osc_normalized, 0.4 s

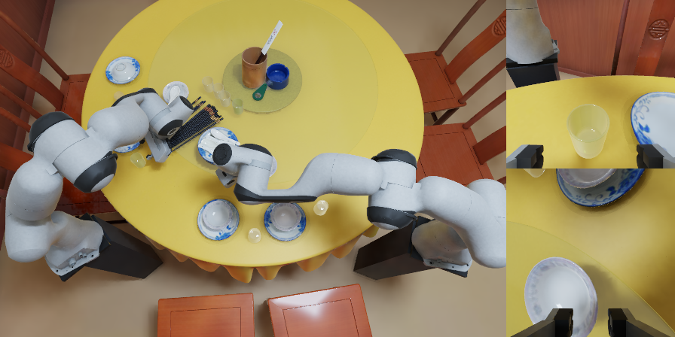R 240 25 131, 20 -28 -94, -51 79 -34, 26. L 351 454 90, -37 69 -62, 88 48 1, 69. Camera -225 -5 1264, 39 2 -92, 1 -100 -1

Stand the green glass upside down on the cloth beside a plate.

[0.004, 0.008, -0.035, -0.029, -0.020, 0.026, 0.25, 0.001, 0.021, -0.037, 0.029, 0.010, 0.034, -0.80]
